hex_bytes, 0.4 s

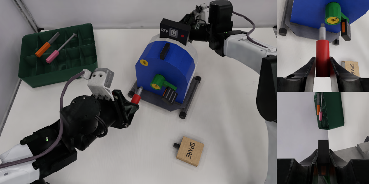R 60 532 530, -87 26 43, 24 97 -11, 16. L -48 521 259, 53 37 77, 83 -43 -36, 22. Camera 703, -5 86 50, 100 5 0

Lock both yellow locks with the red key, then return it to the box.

800800800800800800F5F70F81181A68A7D04CAFFF
